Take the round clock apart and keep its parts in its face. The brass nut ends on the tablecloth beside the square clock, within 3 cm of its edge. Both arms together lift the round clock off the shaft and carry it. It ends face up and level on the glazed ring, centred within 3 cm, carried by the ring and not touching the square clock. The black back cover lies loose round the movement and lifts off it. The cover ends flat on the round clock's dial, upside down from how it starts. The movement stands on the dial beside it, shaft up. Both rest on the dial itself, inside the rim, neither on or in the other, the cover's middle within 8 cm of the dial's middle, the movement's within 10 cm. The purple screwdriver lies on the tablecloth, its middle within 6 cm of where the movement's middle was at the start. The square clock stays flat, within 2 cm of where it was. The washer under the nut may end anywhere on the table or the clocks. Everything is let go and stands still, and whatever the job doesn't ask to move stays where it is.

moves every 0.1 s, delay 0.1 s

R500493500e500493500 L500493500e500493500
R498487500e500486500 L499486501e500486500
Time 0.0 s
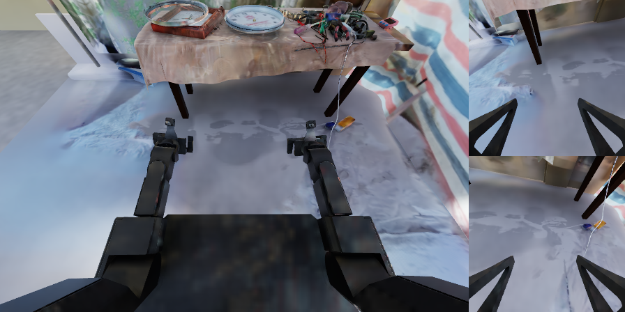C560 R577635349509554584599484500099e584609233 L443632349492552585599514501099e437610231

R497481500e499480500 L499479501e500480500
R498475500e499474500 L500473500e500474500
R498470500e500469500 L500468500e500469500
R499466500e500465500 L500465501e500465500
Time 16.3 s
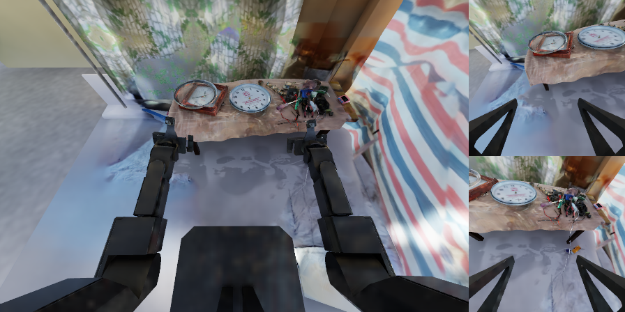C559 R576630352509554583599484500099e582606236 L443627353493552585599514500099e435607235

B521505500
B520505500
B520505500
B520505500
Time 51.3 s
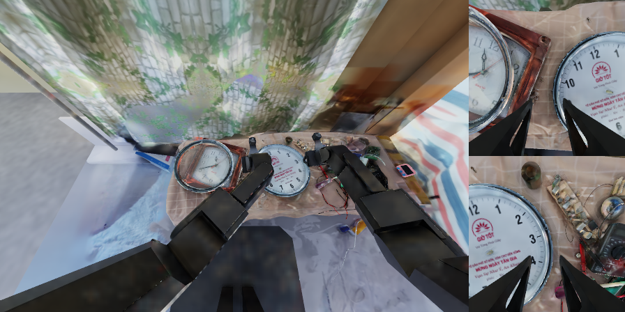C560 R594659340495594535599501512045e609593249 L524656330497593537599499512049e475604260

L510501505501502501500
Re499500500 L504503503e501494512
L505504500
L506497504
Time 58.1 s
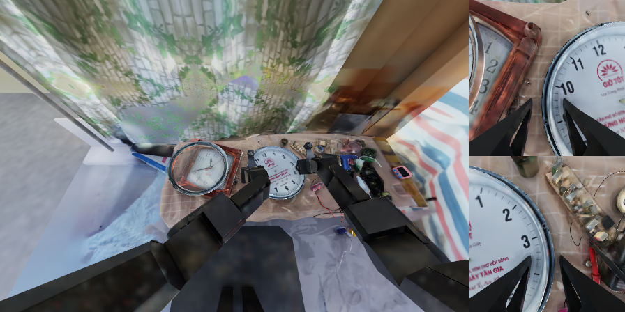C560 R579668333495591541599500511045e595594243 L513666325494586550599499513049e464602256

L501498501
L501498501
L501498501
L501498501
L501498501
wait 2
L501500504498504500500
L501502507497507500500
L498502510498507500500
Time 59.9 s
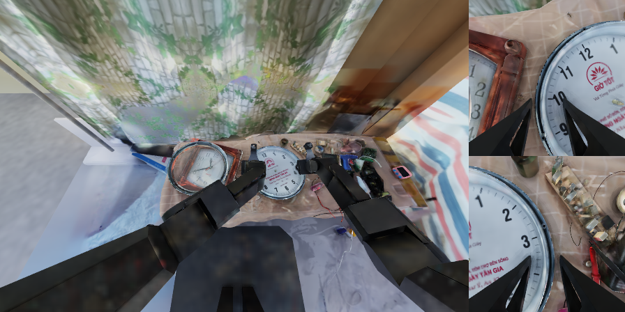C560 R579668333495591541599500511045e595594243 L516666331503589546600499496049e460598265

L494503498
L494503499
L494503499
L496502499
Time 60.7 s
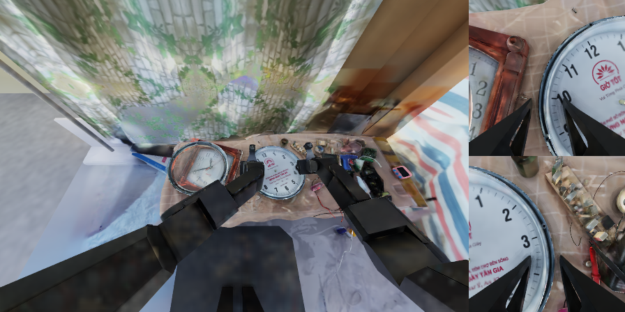C560 R579668333495591541599500511045e595594243 L514667331502589545600499496049e459598265

R500499500500500500460 L500500499499500500460
R500499500500500500469 L500499500500500500464
R496499499500500501484 L505498500500501499484
R496499499500500501484 L505498499500501499484
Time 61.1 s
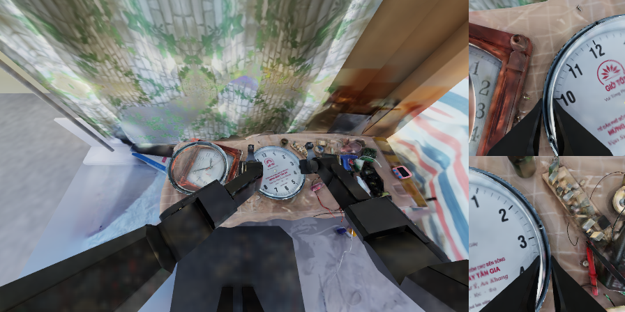C560 R580667333496591541599499511017e596594243 L513668331501589545600500497017e459598266

R497500499500500501484 L504498499500500499484
R497497499 L504495499
R497494499 L504492499
R497490500 L503489500
R497486502 L504486501
R498482502 L505482502
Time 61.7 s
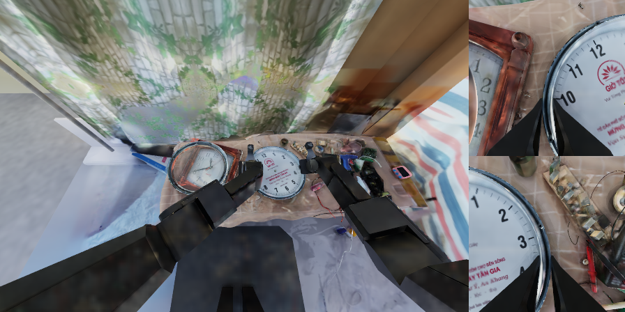C560 R579666333496592539599499511017e596594243 L512667330501590543600500498017e458598266

R499480501 L506479501502502499490
R497475501 L504474503503503499490e488495509
R494471501503501500490 L502471505503504499490e484494512
R491468500503503500490 L500467509503506499490
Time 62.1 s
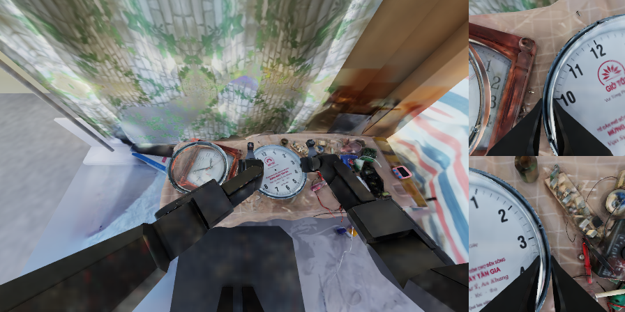C560 R579661332497592538600500510017e597594241 L512662329501591542600500498017e455598267

R489466499504503501490 L496466510503506499490
R491476501504502501490 L499476507504505499490
R494486502503500501490 L504485504504503499490
R497494501 L505493501
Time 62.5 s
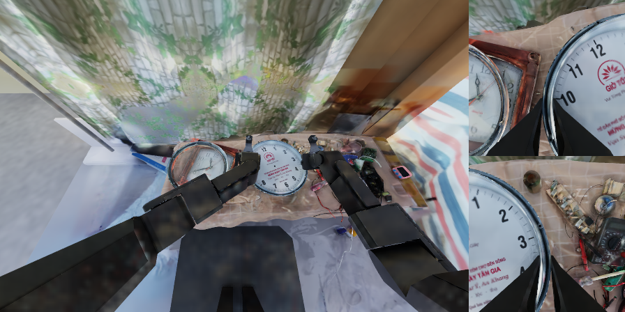C560 R576653331498592540600500505017e597594238 L509654332503590543600500493017e449596270

R497495501 L505494500
R497495501 L505494500
R497495501 L505494500
R497495501 L505495500
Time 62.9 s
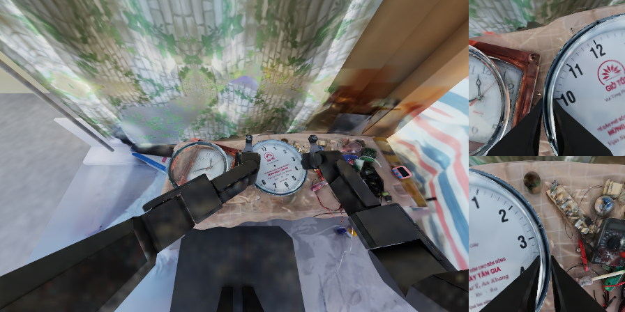C560 R576653331498592540600500505017e597594238 L509653332503590544600500492017e448596270

R497496501 L504496500
R497496501 L504497500
R497497501 L504497500
R497497501 L504497499
R497498501 L503498499
R498498501 L503498500
R498498501 L504498499
R498498501 L503498499
R498498501 L503498499
R498499500 L503498500
R498499500 L503498500
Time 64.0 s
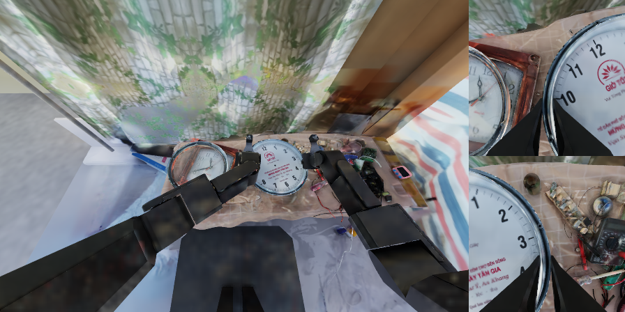C560 R576652331498591541600500505017e596595238 L509653332503589544600500492017e447596270

R498498500 L503498499
R498498501 L503498499
R485497502 L489498499
R471497502501498500490 L475497499500499499490
R457499501 L462498499
R455502500499497501490 L459501497498497500490
R469501500 L472501498498497500490
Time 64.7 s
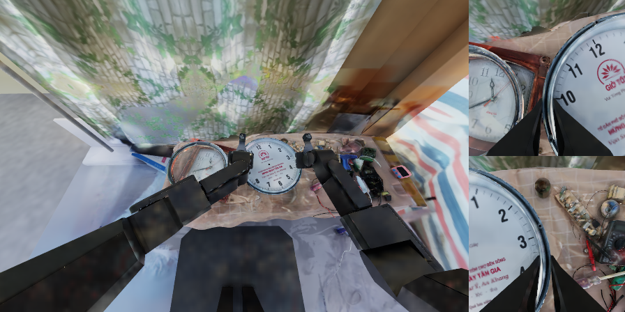C560 R567651332498591542600500505017e592597238 L500651333503589546600501491017e440596269

R470500502 L472500500
R464499504 L467500500500497498490
R458501504500497501490 L462500500500497499490
R458502503499497501490 L461501498499497499490
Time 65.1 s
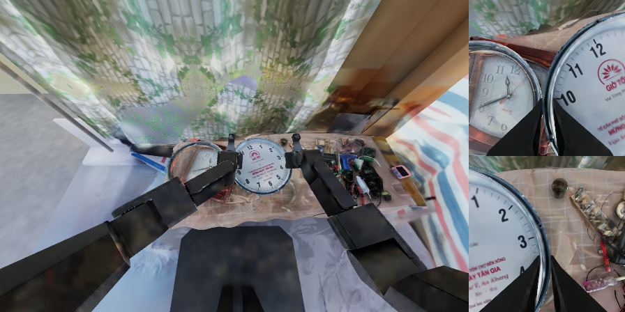C560 R554651332497591542600500507017e585600241 L487652332502589545600501493017e429595266

R461501504 L462501499499497499490
R458501505 L461500499499496499490
R458503504499498501490 L461501499499496499490
R458503503499497500490 L461502498499497499490
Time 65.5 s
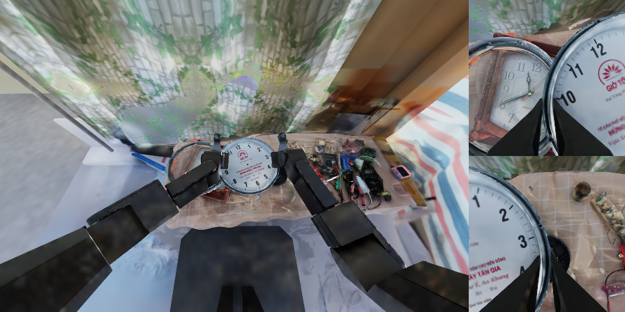C560 R542651333497591542600500508017e577602243 L475652332502589545600501494017e419594263

R459503503 L461501498499497499490
R458503503 L460500498499497499490e477497482
R458503504498498500490 L461500498499497499490e478496482
R459503503498497500490 L462501498500496499490
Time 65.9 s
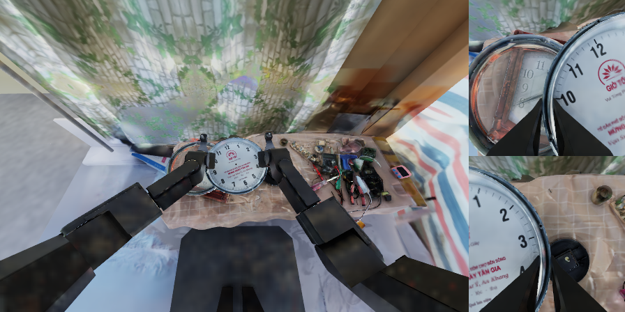C560 R529651334496591542600500510017e569604246 L461652332502589545600501495017e410592259

R459502504 L461500499500497500490
R457502503 L460500498500497500490
R457503502499498500490 L460500498499496500490
R457503502499497501490 L460500497499496499490
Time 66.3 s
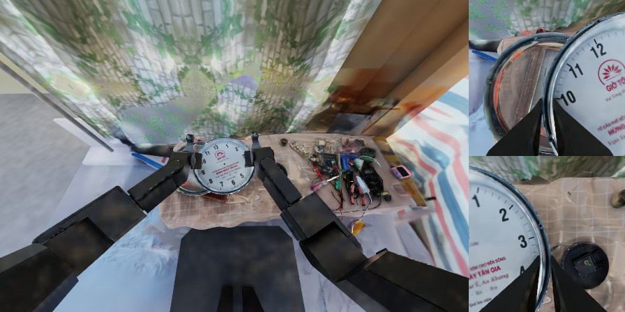C560 R515652334495591541599500511017e559604250 L448652332500589545600501497017e402589254

R458502503 L461501498500497499490
R458502503 L460501498499497500490
R456502502498497499490 L458502498499496500490
R456502502499497499490e474490522 L458503498499496499490
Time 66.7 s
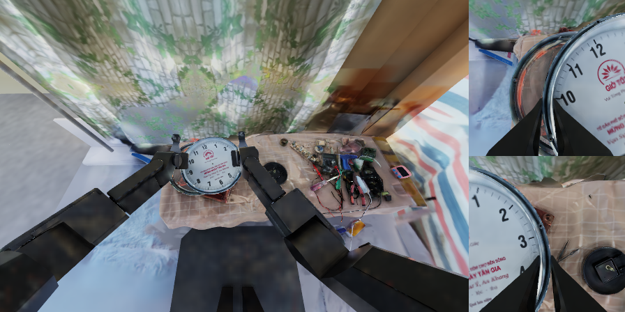C560 R501652335494591541599501513017e549604254 L434652332500589545600501498017e394585250

R457502502499497499490e476489522 L459503497499496500490
R463504501499497499490 L465504497499496500490
R469506501 L471505498499497500490
R474507499498498499490 L476507496498497499490
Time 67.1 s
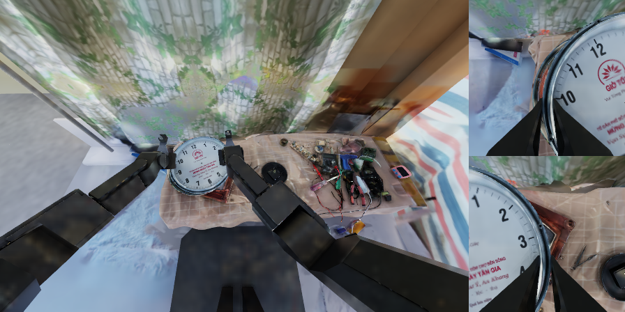C560 R489652337494591542599501514017e542601259 L422653332499589546600501500017e389582248

R482504499e490492513 L483505497499497499490e498500493
R489506500e497493513 L491507498e503504494
R495509501 L497509499
R499511500 L501511499
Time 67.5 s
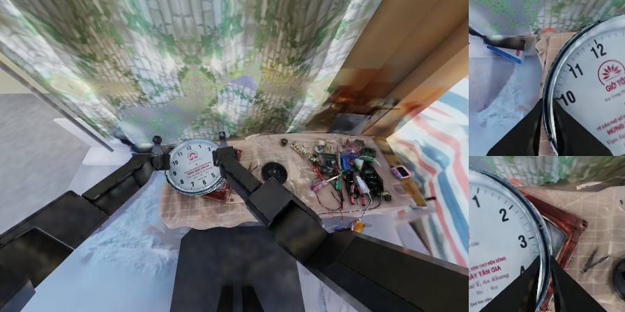C560 R483654337493591541599501515017e538600262 L416655331499589545600501501017e387581246

R499508499 L501508499
R498508500 L500507499
R498509500 L500508499
R498508499 L500507499
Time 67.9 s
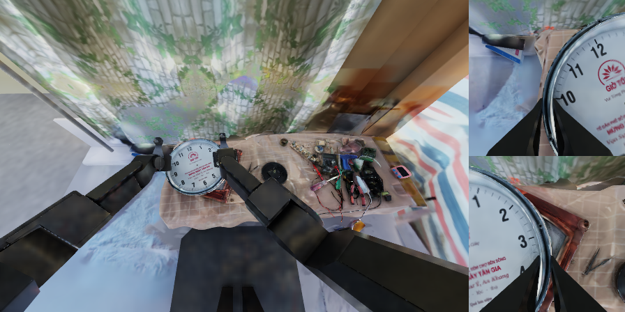C560 R484656337493591542599501515017e538599263 L417657331499589545600500502017e388582246

R498508499 L500507499
R498509499 L499508499
R498508499 L500507499
R497506498 L500506498
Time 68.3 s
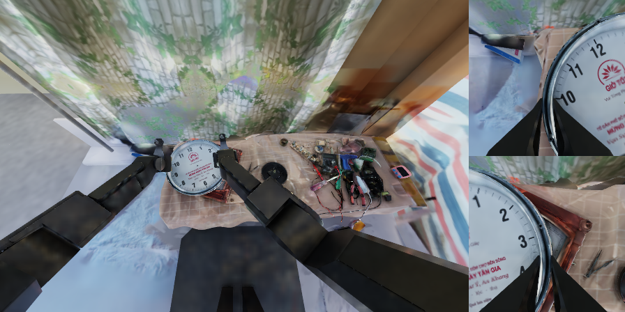C560 R484658337493590542599500516017e538599263 L417659332499589545600500501017e389582246

R497504498 L500505498
R497504498 L500505498
R498504498 L500505498
R498504498 L500505498
R498503498 L500504499
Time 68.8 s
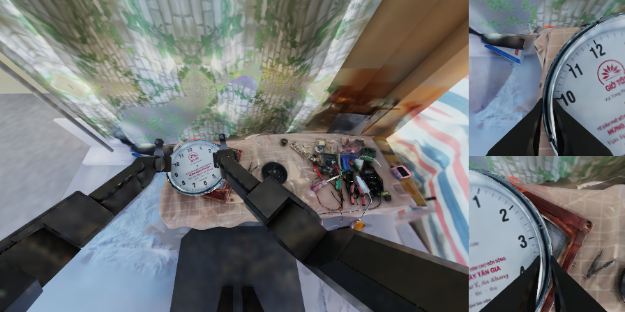C560 R483658337493591542599500516017e538599263 L417659332499589545600500502017e389583246

R498503497 L500503498
R498502497 L501502499
R498501497 L500502499
R498501497 L500502499
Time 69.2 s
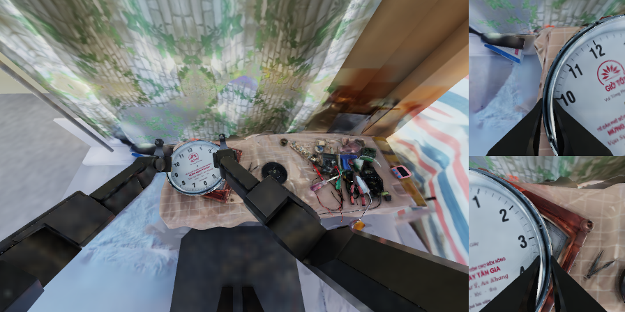C560 R484659337494591541599500516017e537599264 L417660332499589545600500502017e390583247

R498501497 L501502499
R498501498 L501501499
R498501498
R498501498
R498500498
R498500498
R498500498
R498500498499500500520 L500501499499500500520
R498500498499500500520 L500501499499500500520
R498500499500500500518 L500500499500500500518
R506502500 L492497501
R507502500 L492497500
